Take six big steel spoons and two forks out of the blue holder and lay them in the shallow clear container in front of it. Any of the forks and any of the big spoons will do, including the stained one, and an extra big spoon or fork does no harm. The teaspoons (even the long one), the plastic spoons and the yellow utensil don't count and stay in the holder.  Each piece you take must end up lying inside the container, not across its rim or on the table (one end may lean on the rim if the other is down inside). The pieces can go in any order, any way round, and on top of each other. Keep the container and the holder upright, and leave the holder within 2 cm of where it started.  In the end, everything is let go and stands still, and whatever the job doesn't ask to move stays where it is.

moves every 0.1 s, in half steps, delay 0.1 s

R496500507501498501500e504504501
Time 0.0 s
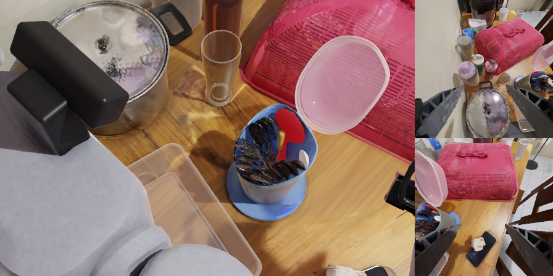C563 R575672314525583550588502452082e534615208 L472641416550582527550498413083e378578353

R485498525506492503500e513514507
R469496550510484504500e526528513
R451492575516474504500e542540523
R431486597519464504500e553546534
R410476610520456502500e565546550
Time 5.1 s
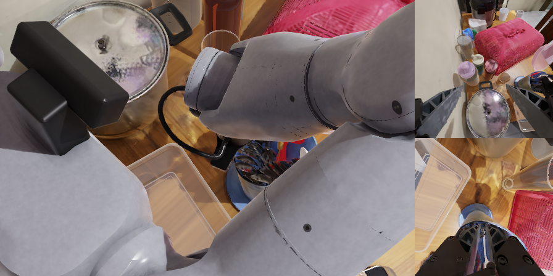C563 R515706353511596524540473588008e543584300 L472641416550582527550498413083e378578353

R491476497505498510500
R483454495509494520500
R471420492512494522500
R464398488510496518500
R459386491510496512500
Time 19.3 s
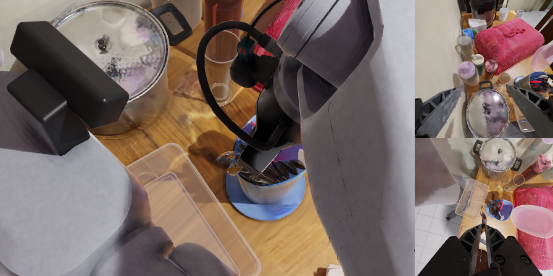C563 R517644322484597519558493581005e532575234 L472641416550582527550498413083e378578353

R506546517502496518496e529508519
R503568520502496530496e543514530
R498590520504496537496e553520537
R492604517506502544496e561528541
R480616509506508549496e565538542
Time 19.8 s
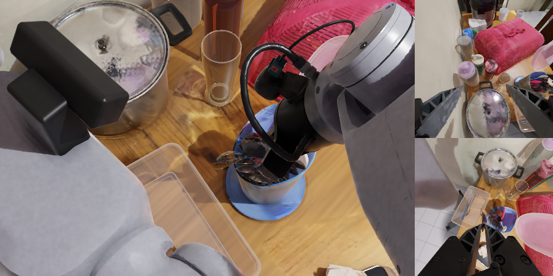C563 R518659328464590524556500583005e539578239 L472641416550582527550498413083e378578353

R470620502506516552496e565546542
R463616493504522554496e562552539
R460610481503528552496e556558534
R461600474501534548496e549560527
R466590468498538542496e540558521
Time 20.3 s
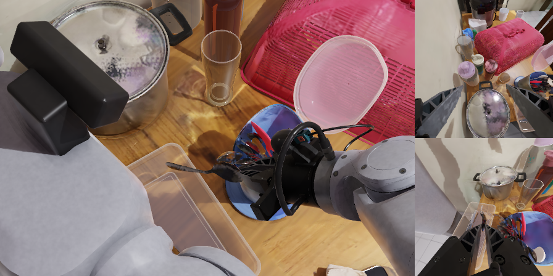C563 R511686329435565541565519573005e554590247 L472641416550582527550498413083e378578353

R471576464494538536496e533554515
R476562464492534529496e524546509
R482544469494526521496e517534508
R488526478496516513497e510522504
R494512489497506506496e504510501
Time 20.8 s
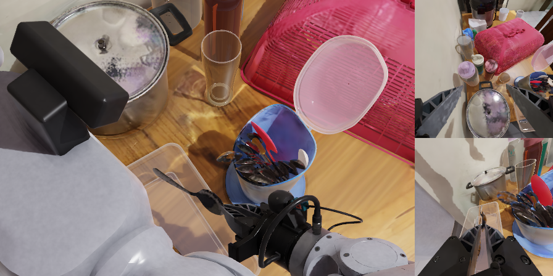C563 R506701322435549558576537553005e561601251 L472641416550582527550498413083e378578353

R496502496
hold
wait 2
R498512496500500497497
R498522490501500493497
R498526487503498491497
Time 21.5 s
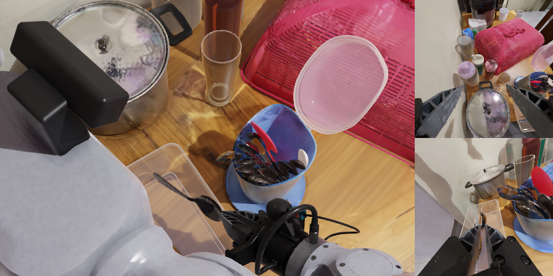C563 R506704321437550559577537551005e561602251 L472641416550582527550498413083e378578353

R497526486501498493497
R497528486501500493497
R498528487503500494497
R498522490501500496497
R498524493501500493497
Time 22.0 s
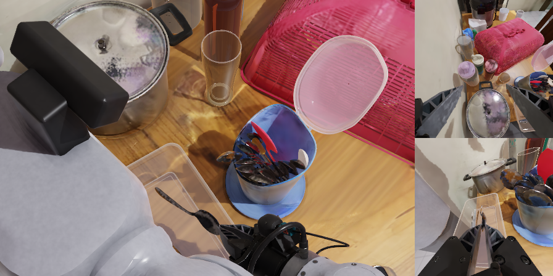C563 R505711317440553559579531553005e563607251 L472641416550582527550498413083e378578353

R497526492501500493497
R494528489500500494497
R495530490501500493497
R495530490501498493497
R495530490501498493497
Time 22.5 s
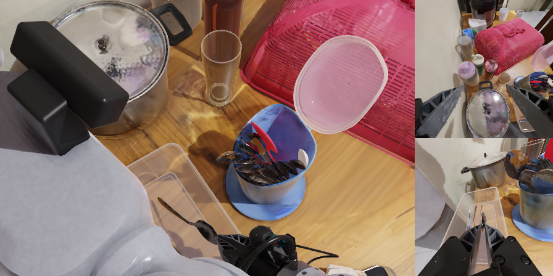C563 R504717315443556560580525554005e564611251 L472641416550582527550498413083e378578353

R497524492
R496524493501500496497
R497530494501500493497
R494532495501500493497
R493532493501500493497
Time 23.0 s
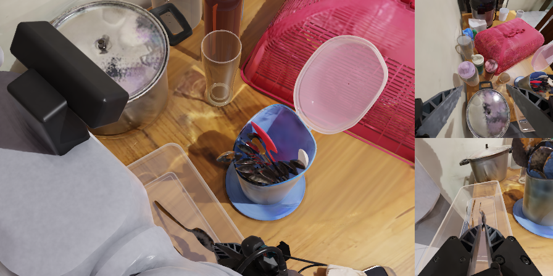C563 R503724314446559560581518555005e565617251 L472641416550582527550498413083e378578353

R493532493500500494497
R493532490500500494497
R494526492500500494497
R497516494498500496517
R499506499499500499517
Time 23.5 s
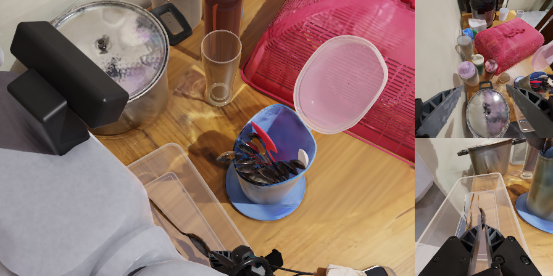C563 R502730313449561561582514555006e566622252 L472641416550582527550498413083e378578353

R500502500500500500512
hold
hold
hold
hold
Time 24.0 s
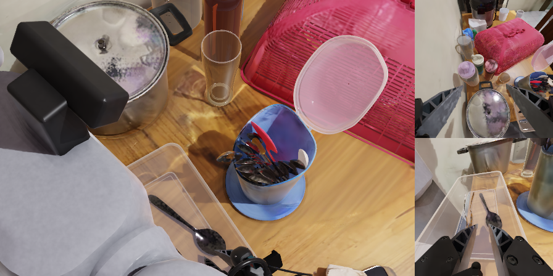C563 R502730312449561561582514555019e566622252 L472641416550582527550498413083e378578353

R496476507494486492500
R493452513490472485500
R494436524491466480500
R495438523491468478500
R494440521492466476500
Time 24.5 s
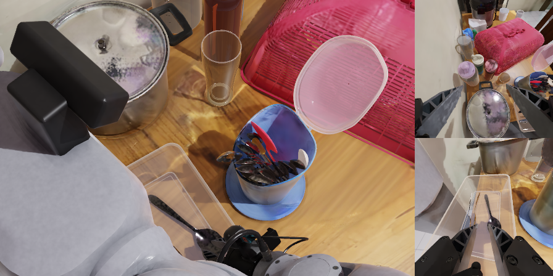C563 R500722314446571546573512567019e565610258 L472641416550582527550498413083e378578353

R494442524494466478500
R496446524495466476500
R496448524494466475500
R498452526495466473500
R498454528498466473500
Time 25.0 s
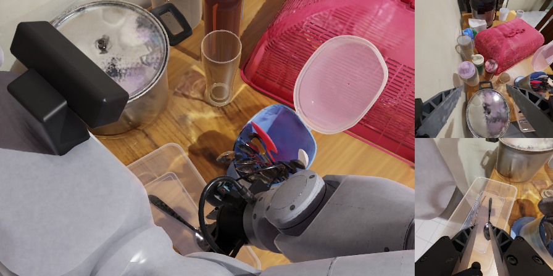C563 R499708321453585524550504587019e556589270 L472641416550582527550498413083e378578353

R499460527498468473500
R499462527499470472500
R502466530501470470500
R505468530503470470500
R507470531505472469500
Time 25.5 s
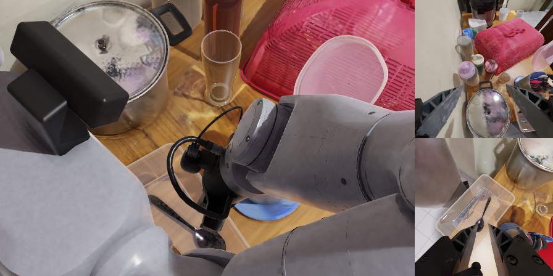C563 R499699327468594513528496596019e546577279 L472641416550582527550498413083e378578353

R509472531505472469500
R512474531508472469500
R517474532509474470500
R518474531509476470500
R522474532512476470500
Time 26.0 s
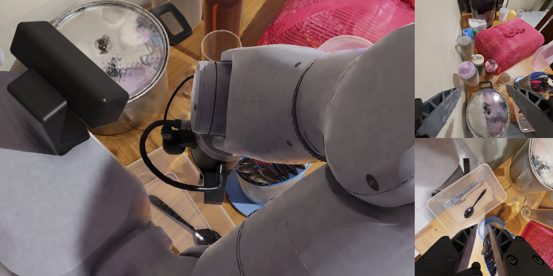C563 R501692334490599513502487599019e533568284 L472641416550582527550498413083e378578353

R524476530513476468500
R525476529515478470500
R515486514508486483500
R506496503503496494500
hold
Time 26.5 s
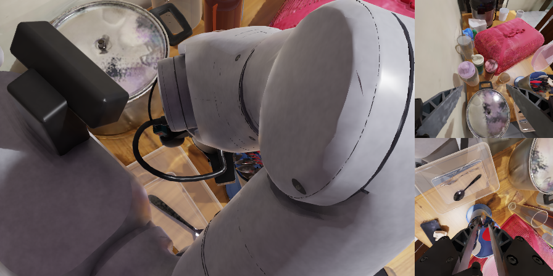C563 R506687341508597522482479596019e524564284 L472641416550582527550498413083e378578353

hold
R501512499499498499500
R501522501499496499500
R503530503496494499500
R503524503
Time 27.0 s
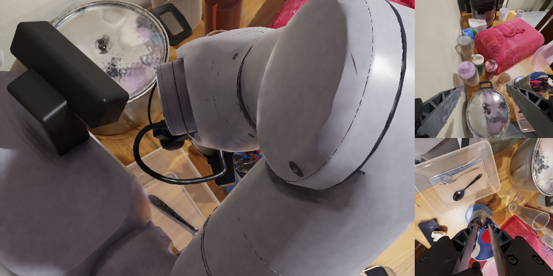C563 R506691341508597522479480596019e524565288 L472641416550582527550498413083e378578353

R502524504
R503528506
R504530504
R503526503
R504514501500500500481
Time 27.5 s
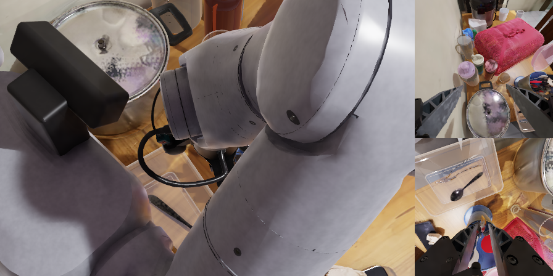C563 R506696342508597522479480596019e524567294 L472641416550582527550498413083e378578353

R503504500500500500481
R503500500500500500493
hold
hold
hold
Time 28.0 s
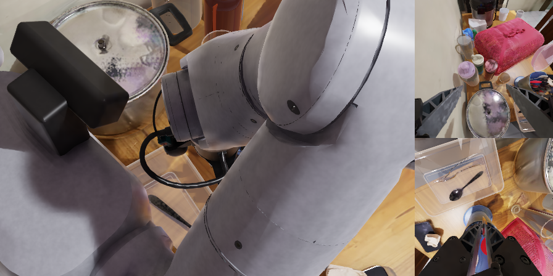C563 R506697342508597522478480596004e525568294 L472641416550582527550498413083e378578353

R499476499495500511497
R497450497491498522497
R500414503492500523497
R500392506492500523497
R500380511496500519497
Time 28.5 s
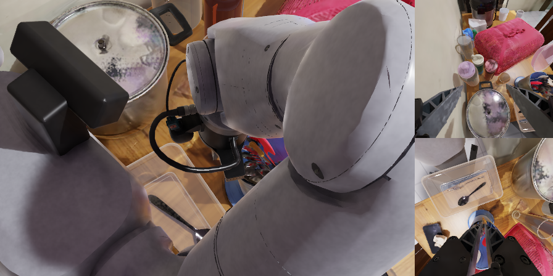C563 R505683340491599511479487597004e528565282 L472641416550582527550498413083e378578353

R498378511499502516497
R496378510499502510497
R497378509499502507497
R487414496502500510497
R480450484505500515497
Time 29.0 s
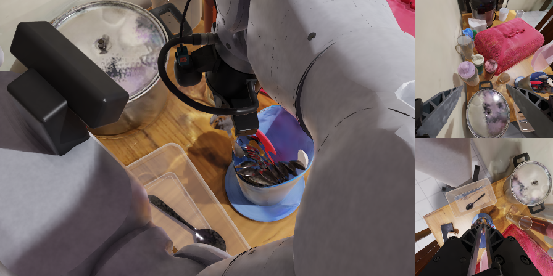C563 R504658339481598507481490598004e528563266 L472641416550582527550498413083e378578353

R484472474505502515497
R494478475507504513497
R498488484506502508497
R498496496
hold
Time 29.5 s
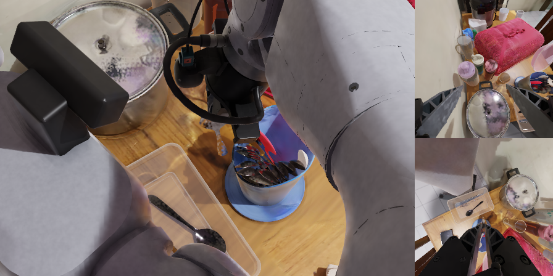C563 R501651335472595511484484597004e531566256 L472641416550582527550498413083e378578353

hold
hold
R500504500500502503497e504502501
R502518504500508514497e517510502
R502536504499516530497e536520506
R500552503497526544497e551532507
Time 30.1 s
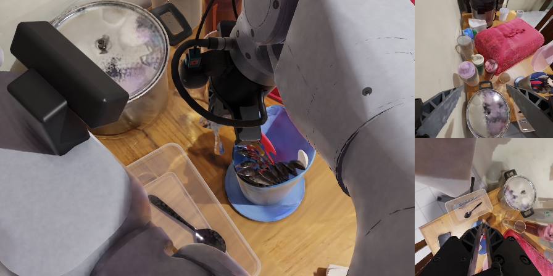C563 R502654336466593513489482598004e534568256 L472641416550582527550498413083e378578353

R499566501495534553497e562544507
R499576499495544558497e568556504
R496584493492552564497e571566498
R494586486488558563497e566572494
R494590478483562561497e559576490
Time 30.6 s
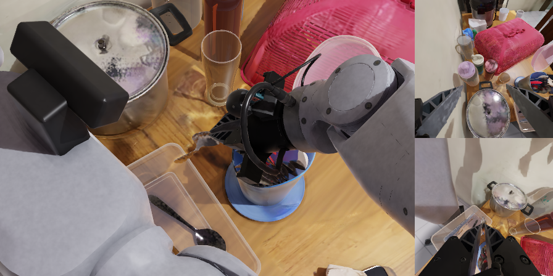C563 R502671337434569531533489594004e548580256 L472641416550582527550498413083e378578353

R493588469480564556497e552576486
R495586462477564550497e542572482
R493578458476558543497e532564481
R494568456477548533497e523554481
R493552463481538523497e515540484
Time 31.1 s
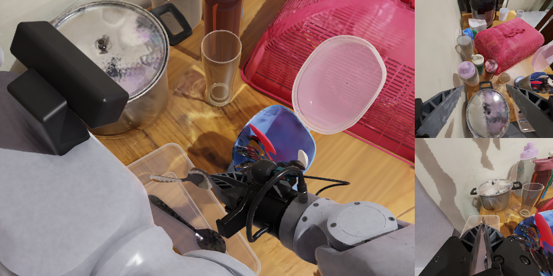C563 R501694328435546561576528559004e559597252 L472641416550582527550498413083e378578353

R495530476486522515497e508526488
R495512490495508509497e504512496
R499504499
hold
hold
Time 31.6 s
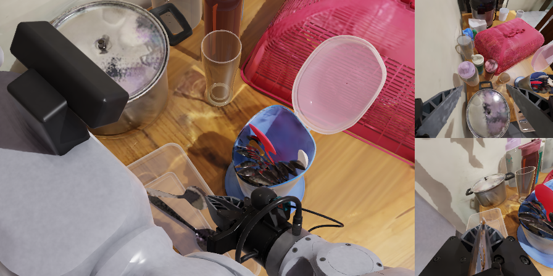C563 R500698325438545564579537549004e561601251 L472641416550582527550498413083e378578353

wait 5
R504508493500500497497
R507518487500500494497
R509524481
R508526480498500496497
R507524481
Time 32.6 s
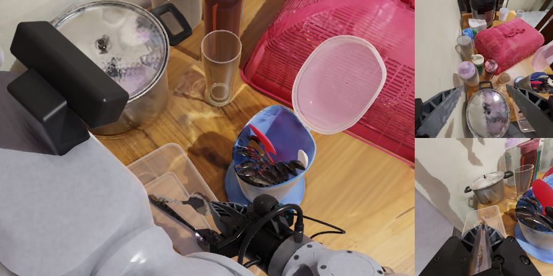C563 R502701323440547565580534550004e561602250 L472641416550582527550498413083e378578353

R504524481500498494497
R502526483498498493497
R501526482498498493497
R499526480500498494497
R499526480500500494497
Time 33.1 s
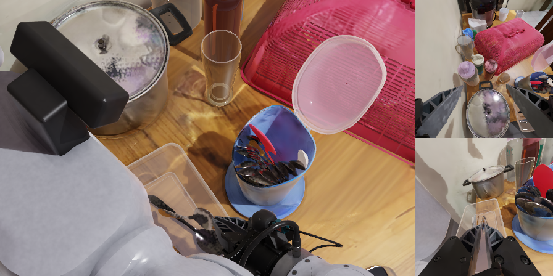C563 R503707319442551564581529551004e562606250 L472641416550582527550498413083e378578353

R499528480498500493497
R498530482497500494497
R498530482497500494497
R497530483498498493497
R498528484498498493497
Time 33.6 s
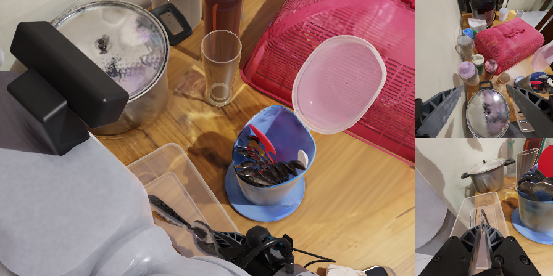C563 R503714315445554563582524551004e563610249 L472641416550582527550498413083e378578353

R497530486
R495530487500500494498
R494532486498500493498
R494530486497498494498
R495530487498498493498
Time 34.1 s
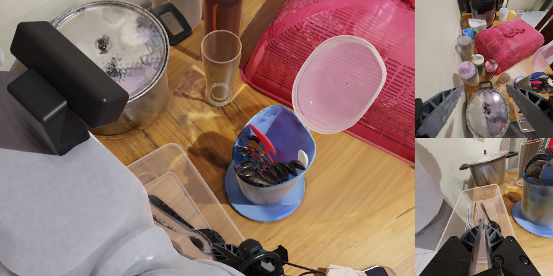C563 R502721313447557563583520552003e564616248 L472641416550582527550498413083e378578353

R494530489498500493498
R490530490498500496498
R490532490500498494498
R490532490498498493498
R490530490497500494498
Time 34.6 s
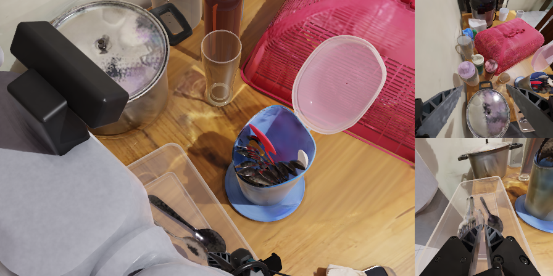C563 R501728311450560563584515552003e565621248 L472641416550582527550498413083e378578353

R493518493497500497514
R496508493499498499511
R500502497500498500507
hold
hold
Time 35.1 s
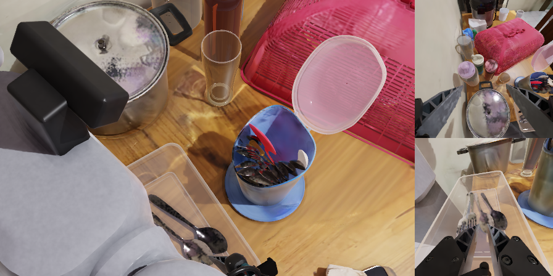C563 R500730310451561562584514552013e565622248 L472641416550582527550498413083e378578353

hold
R530468506490494488500
R561436511481488477500
R580414529483486468500
R584414527483486465500
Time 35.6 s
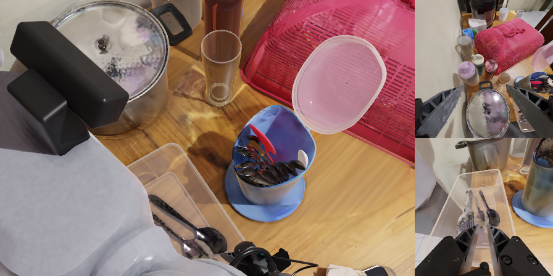C563 R509721311456573551583511555013e561606251 L472641416550582527550498413083e378578353

R574416526481484465500
R573420527482484464500
R562424533483486462500
R556428536483488462500
R541432544483486462500
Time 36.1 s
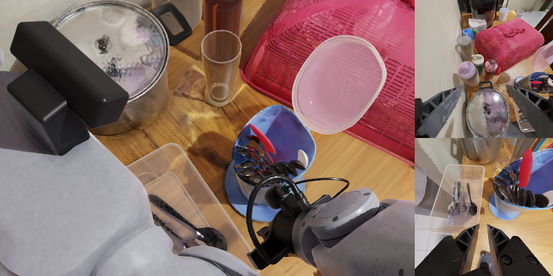C563 R525702318475591532578499563013e546577260 L472641416550582527550498413083e378578353

R535436550483488462500
R523444560485488464500
R513448568486490462500
R504452569486490462500
R501454569486488462500
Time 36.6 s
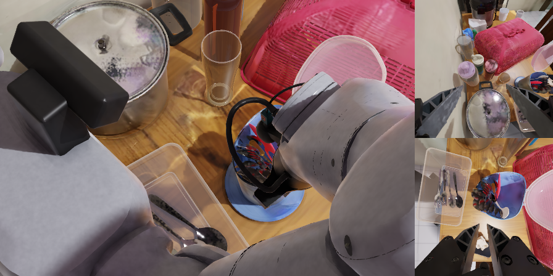C563 R530690331501598518572486568013e532565270 L472641416550582527550498413083e378578353

R500474541494492478500
R500492514498496493500
hold
hold
hold
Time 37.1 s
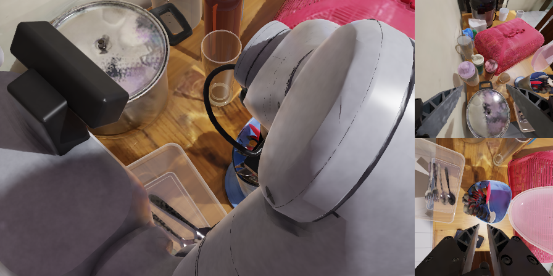C563 R529685338513598514567481572013e524562279 L472641416550582527550498413083e378578353

hold
R503512500
R504524501500502500500
R503530500
R503532500497504503500
R503532500
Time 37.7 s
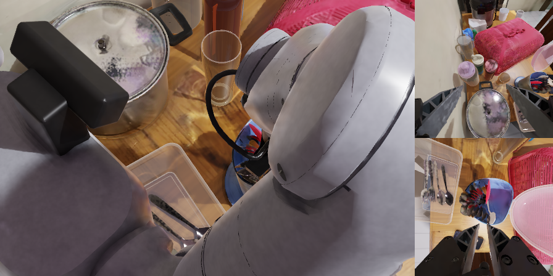C563 R531690338513598514567481571013e526564283 L472641416550582527550498413083e378578353

R503532500
R501532499499504501500
R501524499
R503524500
R503526503
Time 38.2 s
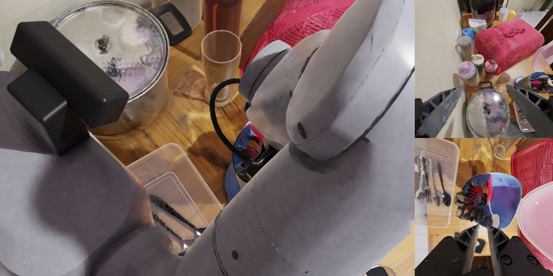C563 R532697338513598513569482570013e529567288 L472641416550582527550498413083e378578353

R501530501
R501524501
R501512501
R503502503
R501500501500500500487
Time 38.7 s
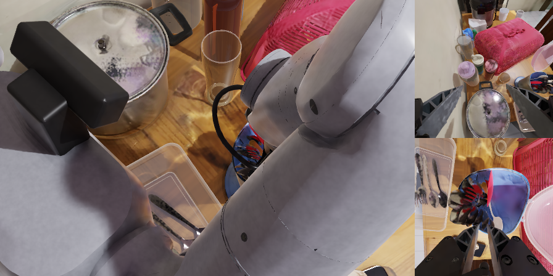C563 R532701339513598513569482570013e531570292 L472641416550582527550498413083e378578353

R500500500500500500487
R500500500500500500495
R500500500500500500495
hold
R500476494
R500452489501502496496
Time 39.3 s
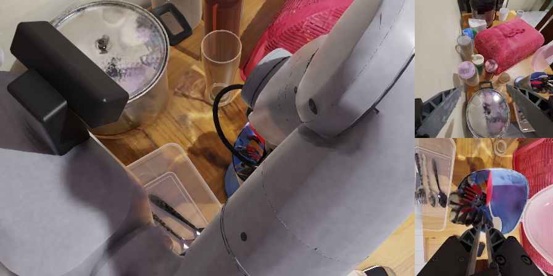C563 R532700339513598513569482570006e530569290 L472641416550582527550498413083e378578353

R502418483501502493496
R499396480503502494496
R502382483504500496496
R502380483
R502380486503500497497
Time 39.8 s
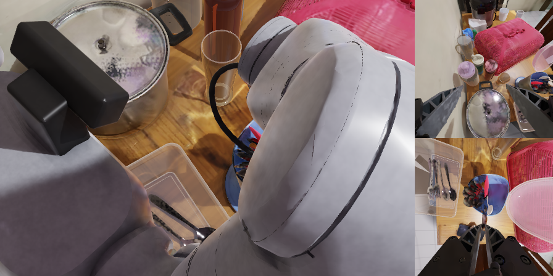C563 R532678333515598511569481570005e520560272 L472641416550582527550498413083e378578353

R502380486
R519402468497498506497
R534424449493498513497
R534444449488500519497
R531454455482498522497
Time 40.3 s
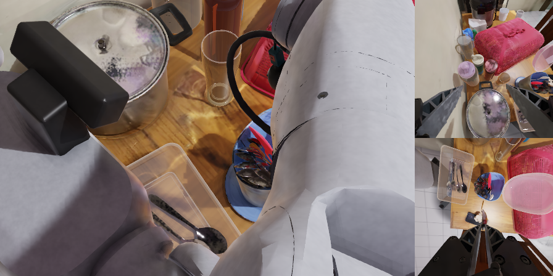C563 R536654321507600503569493572005e513559252 L472641416550582527550498413083e378578353

R530464462477496525497
R527470465474496525497
R518484481485498516497
R508498497
hold
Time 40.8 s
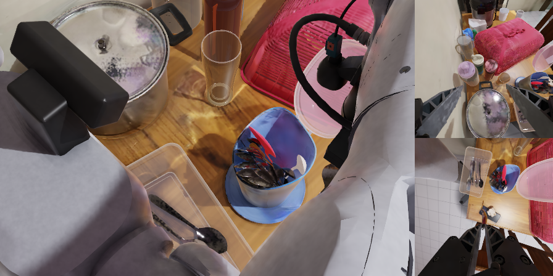C563 R540648315492599488566515574005e518560255 L472641416550582527550498413083e378578353

hold
hold
R501508501e507502501
R507534504504496507497e526508505
R507570507510490518497e551518510
R499606504515490531497e577530512
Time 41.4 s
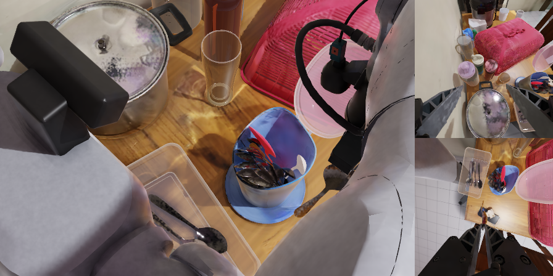C563 R542652316489599491563514576004e522562255 L472641416550582527550498413083e378578353

R482632505518492539497e594546514
R459646503524498547497e604562512
R435648499529506554497e606576507
R413638493529516557497e600588501
R398620492529528557497e590596494
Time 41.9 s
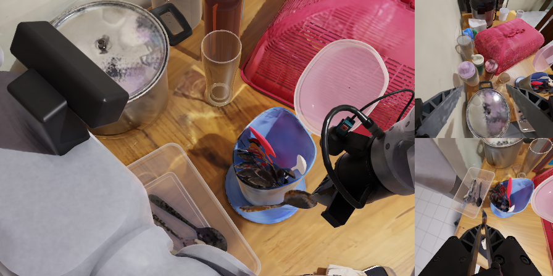C563 R534685319455588514556516581004e543575257 L472641416550582527550498413083e378578353

R394596491527538556497e577600485
R401572486521542553497e562598478
R416552484514544546497e546588477
R436534486510542536497e532574475
R454520487507534528497e519556477
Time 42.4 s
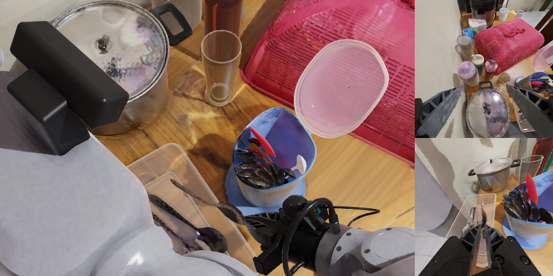C563 R512705318436554554574527561004e560597254 L472641416550582527550498413083e378578353

R473510491502522518497e511534486
R486506495500510508497e504514496
R494500500
hold
hold
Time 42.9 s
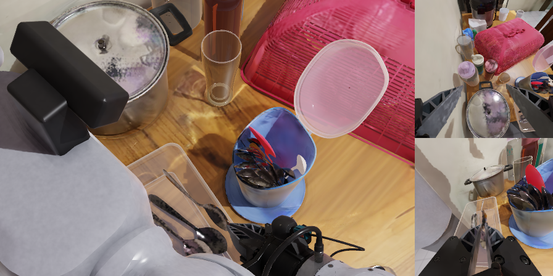C563 R509707317438549561578532554004e562604251 L472641416550582527550498413083e378578353

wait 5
R498512496500498497497
R497524494500498494497
R497530494500500492497
R496530493500500492497
R496530493500498492497
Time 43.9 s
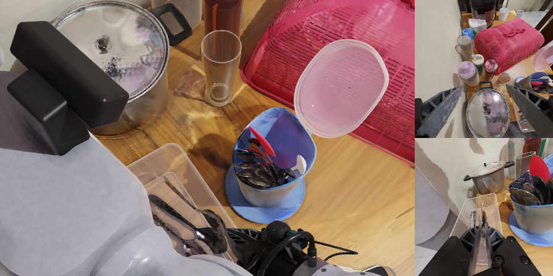C563 R508711316440552561579528555004e563607252 L472641416550582527550498413083e378578353

R497522494500498494497
R498524496500500494497
R497528497500500492497
R496532496500498492497
R496530496500498494497
